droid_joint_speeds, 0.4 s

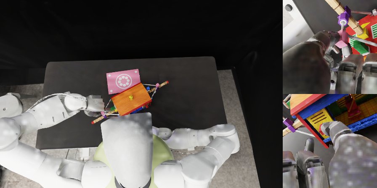R joints 55 -48 -24 112 88 14 -12, 280 18 100, 77 61 17, 56 -78 27, 26, tips -41 -75 199, -37 -107 197, -20 -74 103, 1 -77 96, 20 -84 87. L joints 143 -53 -75 117 -107 -13 25, 320 173 172, -6 -8 -100, 48 -87 4, 13, tips -41 82 195, -40 104 196, -20 74 102, 0 76 96, 18 82 86. Camera 58 -20 1217, 33 -2 -94, -3 -100 1

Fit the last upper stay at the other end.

[0.00, 0.00, 0.00, 0.00, 0.00, 0.00, 0.00, 0.71, 0.000, 0.000, 0.000, 0.000, 0.000, 0.000, 0.000, 0.000, 0.000, 0.000, 0.000, 0.000, 0.000, 0.000, 0.000, -0.02, 0.09, -0.06, -0.02, 0.03, -0.10, -0.05, 1.00, 0.000, 0.000, 0.000, 0.000, 0.000, 0.000, 0.000, 0.000, 0.000, 0.000, 0.000, 0.000, 0.000, 0.000, 0.000]
